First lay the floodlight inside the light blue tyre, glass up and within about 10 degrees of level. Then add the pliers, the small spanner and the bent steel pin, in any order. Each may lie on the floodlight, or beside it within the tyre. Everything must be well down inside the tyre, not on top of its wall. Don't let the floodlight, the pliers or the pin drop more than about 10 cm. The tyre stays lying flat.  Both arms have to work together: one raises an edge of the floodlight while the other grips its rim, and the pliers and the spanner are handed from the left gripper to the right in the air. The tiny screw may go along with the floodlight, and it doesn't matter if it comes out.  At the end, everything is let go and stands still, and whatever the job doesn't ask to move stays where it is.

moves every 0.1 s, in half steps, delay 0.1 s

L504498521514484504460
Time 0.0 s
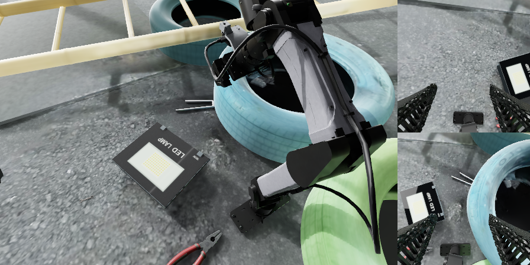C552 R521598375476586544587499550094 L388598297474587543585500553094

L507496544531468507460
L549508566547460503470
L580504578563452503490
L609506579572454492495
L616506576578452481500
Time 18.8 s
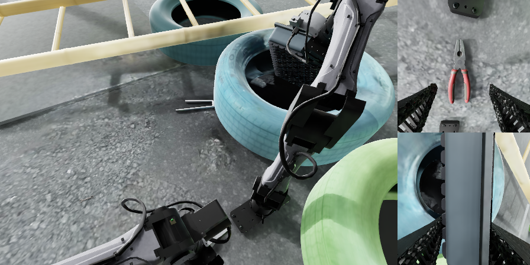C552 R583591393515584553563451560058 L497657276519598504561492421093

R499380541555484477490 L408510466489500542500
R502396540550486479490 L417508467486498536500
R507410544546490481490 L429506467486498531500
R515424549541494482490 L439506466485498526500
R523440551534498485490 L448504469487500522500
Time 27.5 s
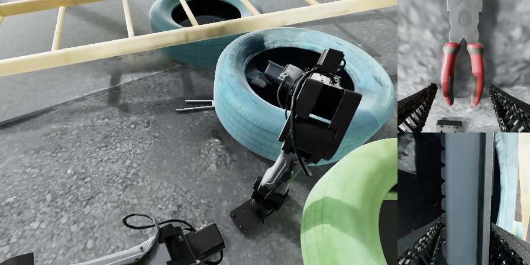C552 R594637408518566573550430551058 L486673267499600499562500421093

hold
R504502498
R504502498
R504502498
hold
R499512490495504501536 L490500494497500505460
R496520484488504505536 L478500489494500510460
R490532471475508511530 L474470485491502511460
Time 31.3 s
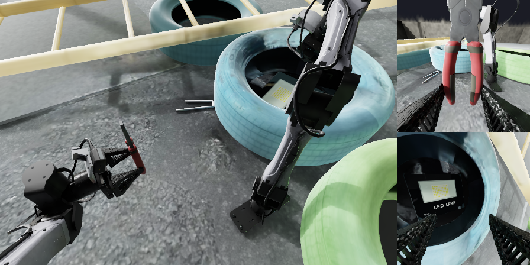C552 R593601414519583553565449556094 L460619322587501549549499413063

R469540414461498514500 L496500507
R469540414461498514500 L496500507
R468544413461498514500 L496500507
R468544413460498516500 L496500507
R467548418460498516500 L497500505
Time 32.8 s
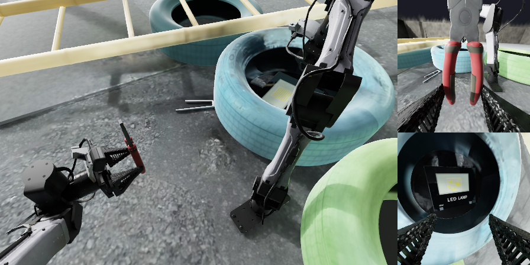C552 R589605403513591539567462564094 L459619322586501550550498414063

hold
R502502504
R503500507
R503500507
R504500505
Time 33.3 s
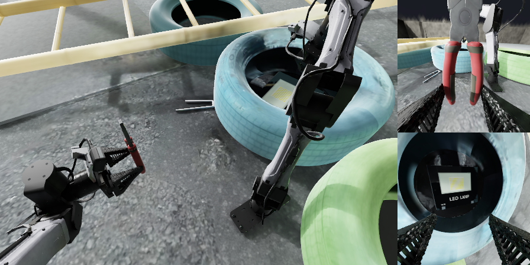C552 R589606403513591538567464565094 L459619322586501550550498414063

R504498505
R502496504
R502494504
R502494504
R502496504
hold
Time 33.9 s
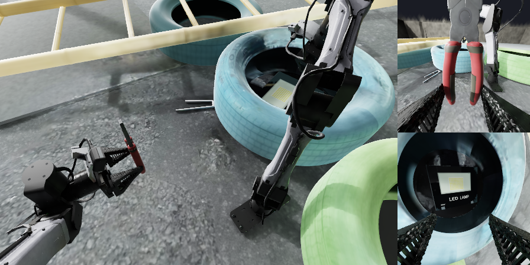C552 R589605403513591539567463565094 L459619322586501550550498414063

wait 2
R466488522522494511500
R431474542542486523500
R365464531559476542500
R316438516574468556500
R278424494575458566500
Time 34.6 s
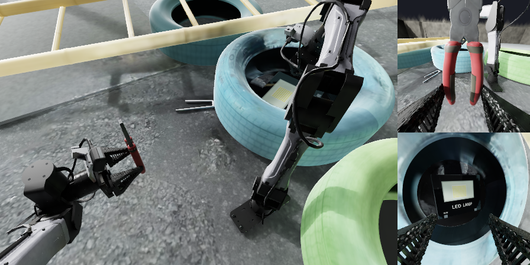C552 R577610404497587550569465564094 L459619322586501550550498414063

R267420480570452570500
R276432467558448574500
R279446453546444576500
R288450434534438576500
R293446417528434575500
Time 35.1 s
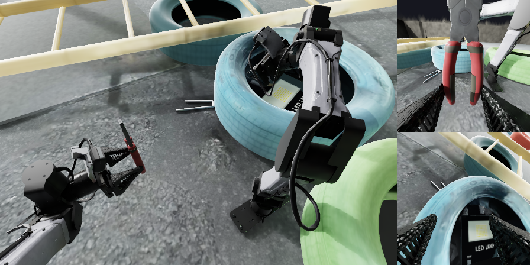C552 R537605395451559564562473573094 L459619322586501550550498414063

R302444399523430572500
R310446385516426570500
R322446369511420564500
R333450359505416561500
R346454344502412555500
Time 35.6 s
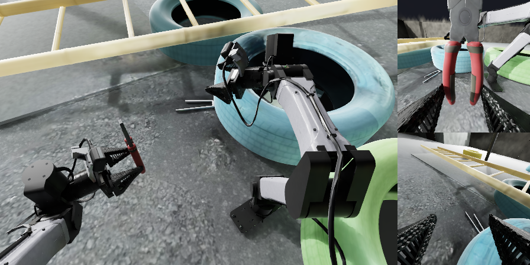C552 R502603376411530535533488594094 L459619322586501550550498414063

R359460330500408551500
R377466320498404543500
R393472313496400537500
R416480329497408528500
R433494346495416520500
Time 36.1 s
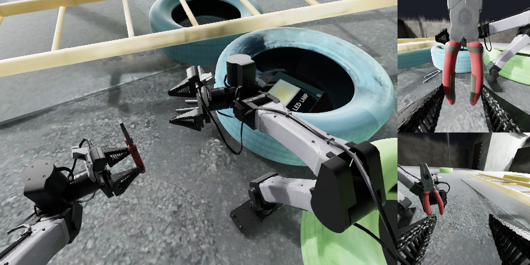C552 R474602344403507477477497597094 L459619322586501550550498414063

R455508387491440511500
R469516414491456504500
R489510447493474503500
R500502465498484503500
R506500474499490502500
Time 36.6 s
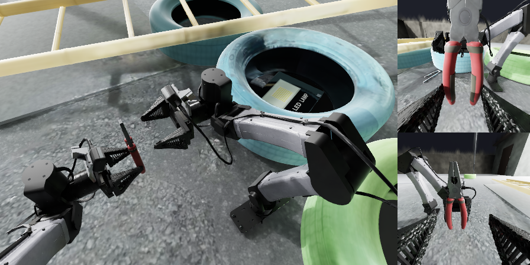C552 R466605332411502454454501589094 L459619322586501550550498414063

R505500475499490502500
R505502475500490500500
R505502475500490500500
R505504480500492500500
R506504485
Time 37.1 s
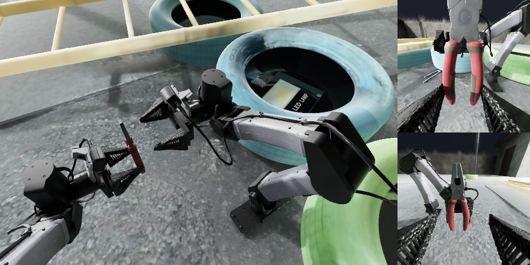C552 R467604330413501452452501587094 L459619323586501550550498414063

R505500491
R503494495
R502492497
R501494498
hold
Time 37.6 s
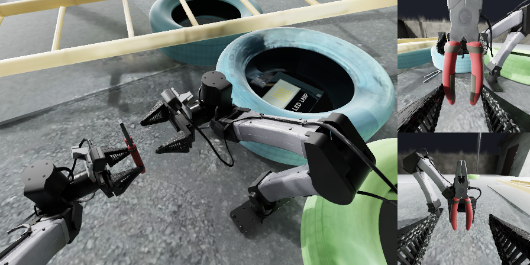C552 R467605329413501450450501587094 L459619323586501550550498414063

hold
hold
R484498500500504500500
R469500498500510500500
R456498492500510500500
R451498496500512500500
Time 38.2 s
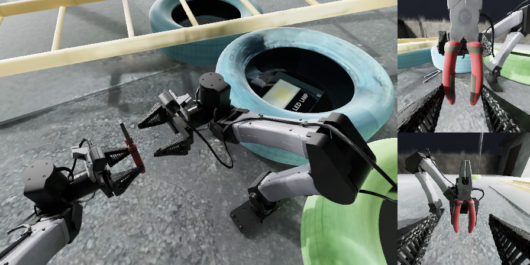C552 R466605326415501448448501585094 L459619323586501550550498414063

R447500499500512500500
R445498502500512500500
R447496499500508500500
R454492496501506503500
R466490503501506503500
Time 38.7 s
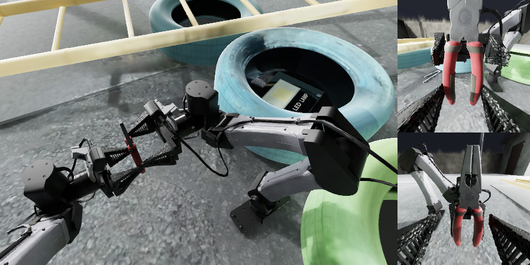C552 R458606319416502446446502584094 L459619323586501550550498414063

R474490512501508503500
R481488521501510503500
R482488519502510504500
R482490519501508503500
R483490518502508501500
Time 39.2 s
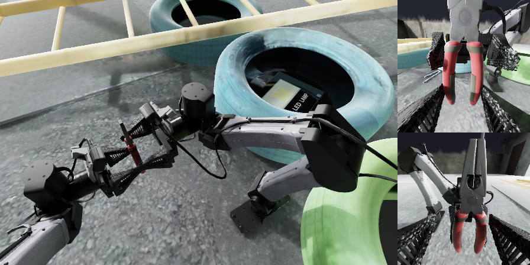C552 R457606319415502447447502585094 L459619323586501550550498414063

R486492515502506501500
R492494509
R497502505
R498506503
R499504502
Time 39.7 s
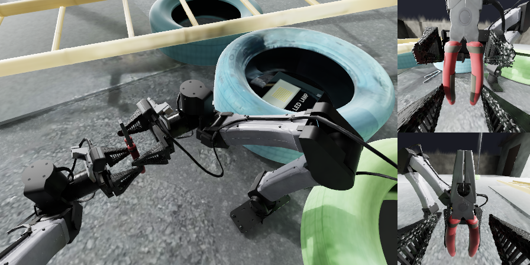C552 R455605321414501449449501586094 L459619323586501550550498414063

hold
hold
hold
hold
hold
hold
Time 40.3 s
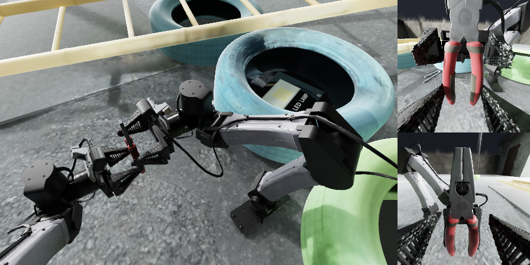C552 R455605321414502449449501586094 L459619323586501550550498414063

hold
hold
hold
R501500498500500500460
R501500498500500500460
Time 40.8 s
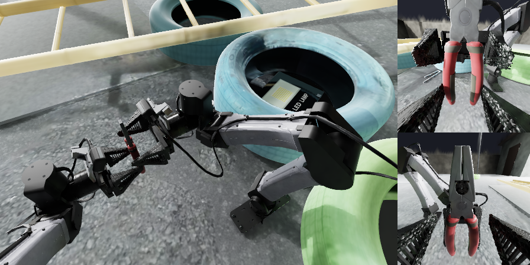C552 R455605321414502449449501586075 L459619323586501550550498414063

R501500498500500500460
R501500498500500500460
R500500500500500500460
R500500500500500500460
R500500500500500500460
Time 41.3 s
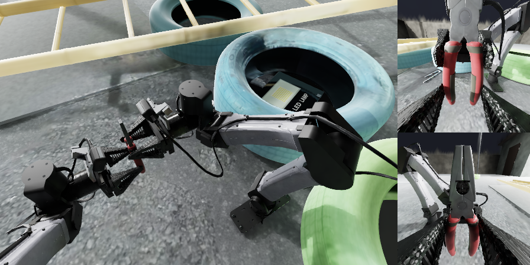C552 R455605321414502449449501586053 L459619323586501551551498414063

R503500495500496500490 L503504495500504500532
R506502490498494499490 L503506490498506499532
R528510507492496493490 L481518482493504500527
R550508525492500493490 L459542471482500499500
R566502569486526485490 L433574483470480508460
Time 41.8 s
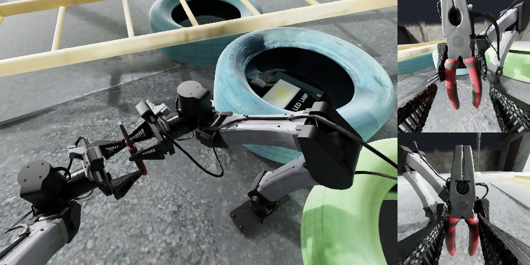C552 R456609323414505450451509586053 L456615322585500552552507415093

R573492604481550477490 L424604499460464516460
R586472626481568473490 L418630509451452531463
R591464640480580467490 L405654516443442545483
R599454650482584464490 L403668503434448556491
R608452648484584465490 L406672482427456564500
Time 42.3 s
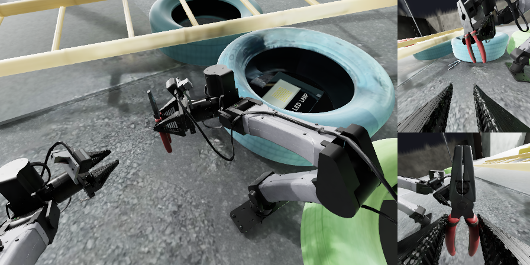C552 R472608351403521493499530595053 L438626328562523575573515434038

R622460635482582464490 L411666461421472567500
R632470627480580463490 L416666445415484568500
R638478619477578461490 L424662429408498564500
R644486618475576460490 L433656414403510561500
R652494609473576459490 L442642403401522557500
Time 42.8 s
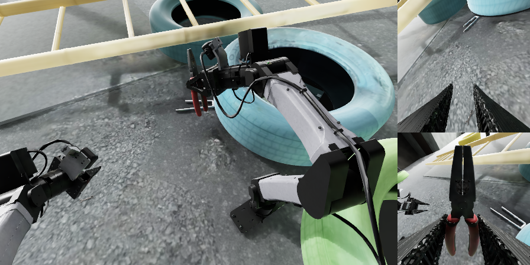C552 R499603380423549540559535572053 L420642329528568568571533438038

R661494600472576458490 L448628395399530552500
R668496586472574458490 L455614387397538544500
R675496578470574457490 L464604384396544538500
R678502564466574456490 L471592388401544530500
R682506554461576456490 L478584389404542524500
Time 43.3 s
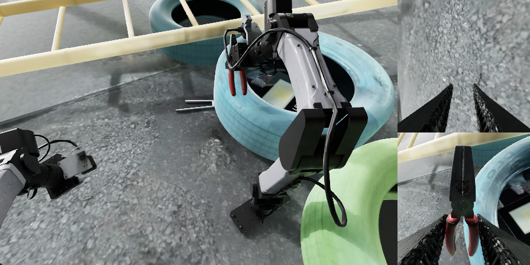C552 R532605399467578553594521527053 L405653324503595532547527416038

R682510550461578460490 L493572410423532512500
R682514545463580464490 L505564429438522503500
R662538557469582482490 L518554434452512495500
R643560569479586497490 L524548433458506489500
R612600566480588514490 L529548431460504485500
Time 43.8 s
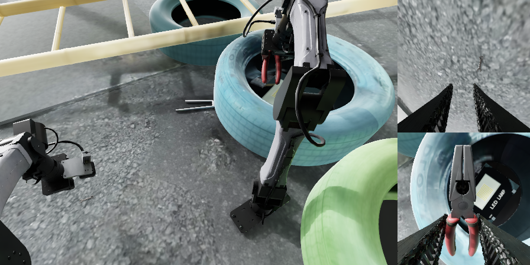C552 R564612413505593536597503478053 L399656323493599515535517408038

R592626564480588525490 L532546431461504484500
R574630551476578525490 L531546432463504485500
R566622546473568521490 L531546432463502485500
R549596550483544513490 L529542436464502486500
R535576551491524507490 L528530442470502487500
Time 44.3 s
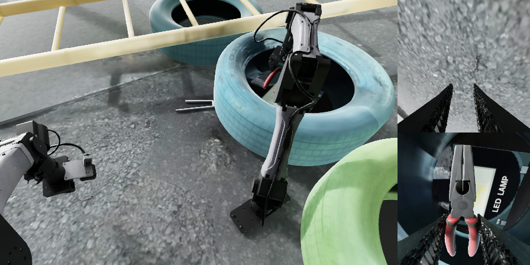C552 R579639424505599516581505441053 L400659321495599510534511407038

R524554542502512501490 L524518452477502491500
R518540536510508499490 L518510462484500493500
R509536505503508502490 L512506472489500496500
R504536489499508502490 L506504485495500497500
R503502490504508500490 L502502492
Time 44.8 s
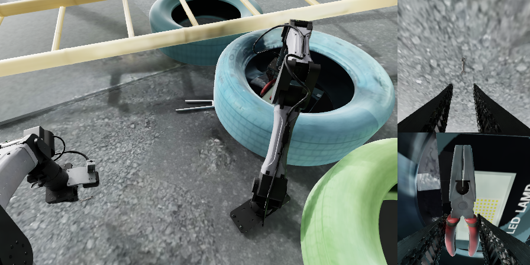C552 R581659428503600506578502437053 L403662314500600499534499406038

R506466501513508498490
R509462505513508498490
R507462504510508499490 L499498502
R507462504510508499490
R507462504510508499490 L498498503
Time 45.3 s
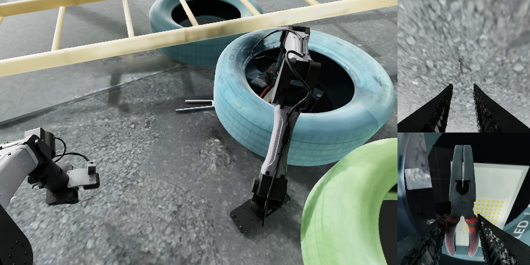C552 R581659428503600507578502437053 L403662314500600498533498406038

R507462504510506499490 L498496503
R507464504510504499490 L500496504
R505470503510502499490 L500496504
R502482504 L500496504
L498496503
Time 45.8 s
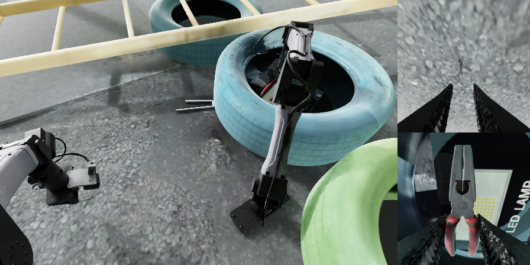C552 R582653428505599513575505435053 L404662314500600498533498406038

R496514500 L500496504
R497520498 L500496504
R497518498 L500496504
R498514499 L500496504
R499510502 L500496504
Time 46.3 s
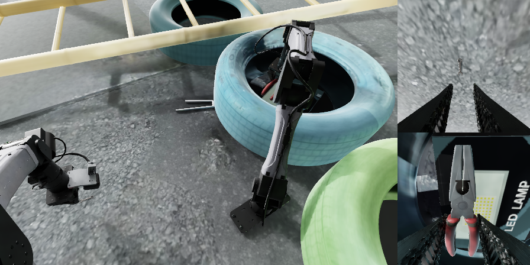C552 R582653428505599512575504435053 L404662314500600498533498406038

R497508501 L500496504
R497508501 L498496503
R497508501 L498496503
R498508499 L500496504
R498508499497500501517 L492516518507498504500
R498508499497500501516 L482536531511498504500
R495508488492500502515 L481554524510496503500
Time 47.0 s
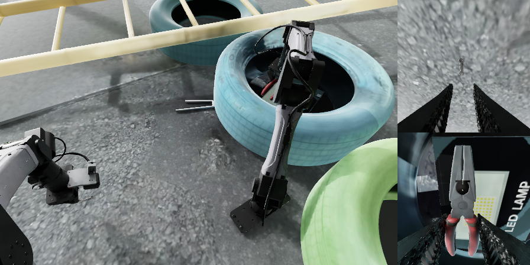C552 R582654428505599512575505435068 L403663316499600501533502406038

R491510476486500503500 L487568511502496501500
R492486482489500503500 L491568499
R495464485492500502500 L494564494492496498500
R499432495507496497500 L497556486490498497500
R498428492516492493500 L500552481487498495500
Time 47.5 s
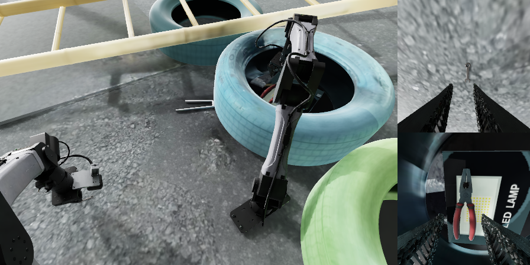C552 R583644431507598520576508435069 L402670317498600504533505406038

R473416459512472488500 L500544481487498495500
R454372440518452481500 L499538483489498496500
R438340433523436477500 L499532486490498497500
R422340428520426475500 L499530486490498497500
R423374438514430476500 L499530486490498497500
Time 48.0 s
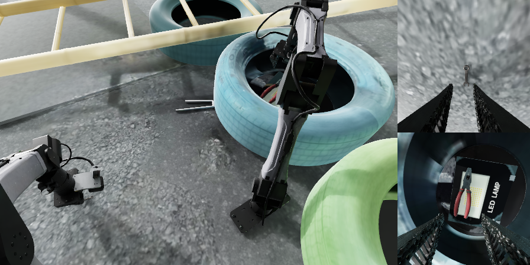C552 R575620420510594533589506456069 L402672316499600503533503406038

R431412440503440479500 L499528486490498497500
R452452455499458486500 L499526486492498498500
R466468471499472490500 L498514492
R480482483499482495500 L499508495
R487488487498488496500 L499508495
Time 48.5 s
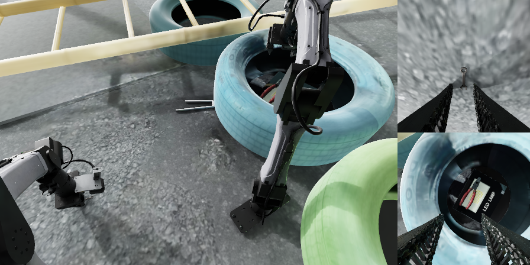C552 R567606414509590542598500478069 L402674315500600500534500406038

R488490488499492497500 L499508495
R489490491498494499500 L499508495
R489492491 L499508495
R489492491 L499508495
R491496492 L499508495
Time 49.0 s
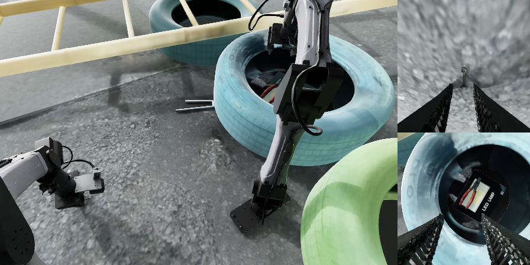C552 R566605413509590542598499481069 L402674315500600500534500406038

R494498494 L499508495
R498496496 L499508495
R498496499 L499508495
L499508495
L499508495
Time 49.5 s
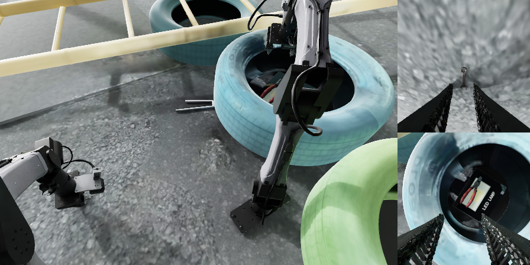C552 R566605413509591541598499482069 L402674315500600500534500406038

L499508495
R460486516522482511500 L499508495497498501462
R421474532543464521500 L499508495497498501462
R375472519556448531500 L499508495497498501484
R349466511565438536500 L500508493496498500490
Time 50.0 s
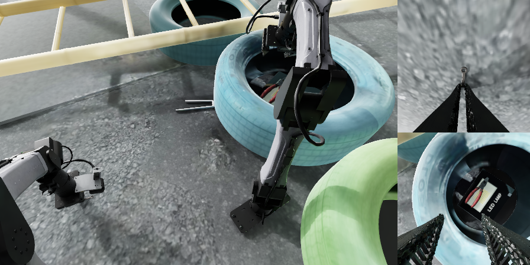C552 R556605411495587549600508495069 L402674316500600500534500406011

R343472495563434540500 L503508483492498498490
R345478487559432542500 L507508472487498495490
R349482476554432542500 L513478470486498492490
R351484465551432540500 L519448467486496489490
R355480451549430539500 L524414495504488486490
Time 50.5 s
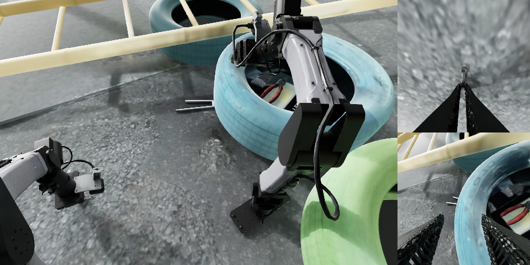C552 R527605400453565560588528538069 L403674313501600496534496406011

R358478441549430539500 L525382536528480484490
R365478429546428539500 L542368567559464475490
R370480421545428538500 L559366581580452464490
R379480410545426538500 L583368575590448446490
R386482402543426537500 L602372567594450432490
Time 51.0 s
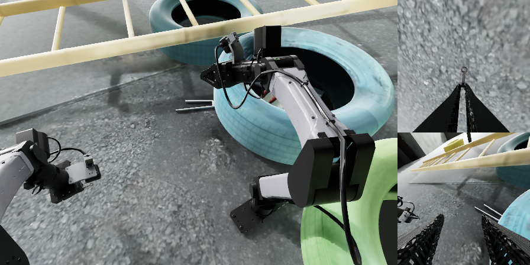C552 R500605383418538542555533577069 L410657320513596526551516416011

R395484391543426537500 L612362562593462418490
R402486383540426538500 L615346561595474410490
R411490375539424537500 L621332551592494404490
R421492371539424537500 L629322537590510400490
R431498366540424535500 L637322516579534403490
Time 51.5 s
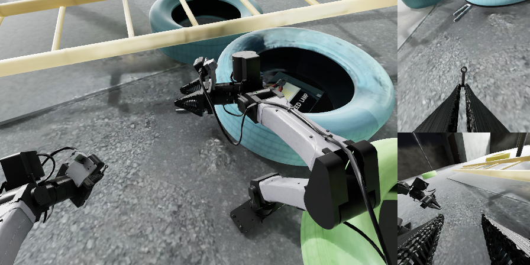C552 R482606361402517507510523597069 L429642324541563566575518437011

R440504362538424534500 L644322497571554407490
R449514367533428531500 L641340482558568423490
R454526377527432525500 L633360468548574438490
R465536410512450514500 L599404475530560457490
R474538438504466505500 L570444484516542472490
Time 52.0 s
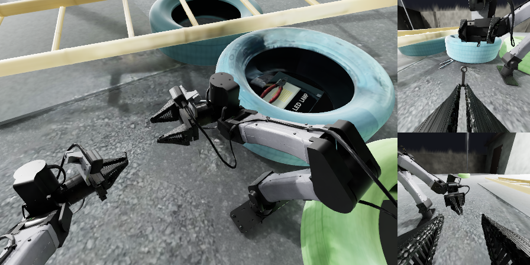C552 R468608331410501456456500590069 L454624324580509560560498420011

R489532472498484499500 L543458486511526486490
R494528490497494498500 L526464488511516493490
R499526502 L515466490514510497490
R498526503495500497500 L512472491510508499490
R498528503494500494500 L511478493510506499490
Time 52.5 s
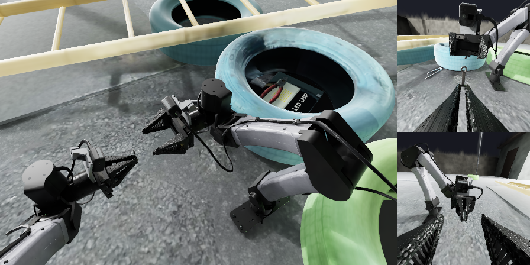C552 R466609328413500450450497587069 L458621324585503553553496415011

R498528503492500493500 L511478493509506501490
R499524502492500493500 L510480494507504500490
R499516502495500497500 L507486497
R500506500 L502488497
L501492498
